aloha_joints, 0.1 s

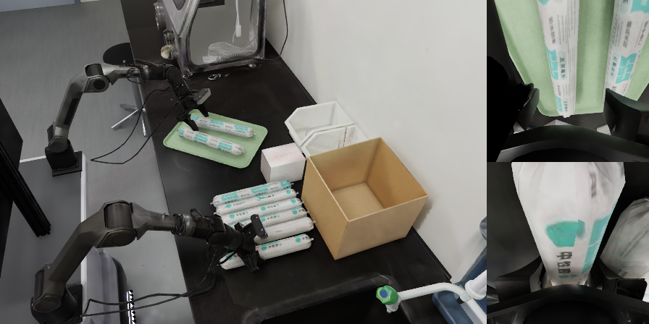R joints 1 133 -94 3 21 0, 570 -294 17, 60 1 -80, 1 100 2, 40. L joints 5 125 -106 -22 57 59, 523 286 106, 35 -28 -89, 70 71 5, 68. Camera 336 -886 1039, 21 68 -70, 96 -29 0
[0.095, 2.189, -1.853, -0.381, 1.000, 1.037, 0.77, 0.020, 2.325, -1.634, 0.048, 0.362, -0.001, 0.45]

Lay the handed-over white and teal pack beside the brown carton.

[0.100, 2.205, -1.857, -0.374, 1.023, 1.012, 0.76, 0.013, 2.360, -1.730, 0.033, 0.403, -0.022, 0.30]
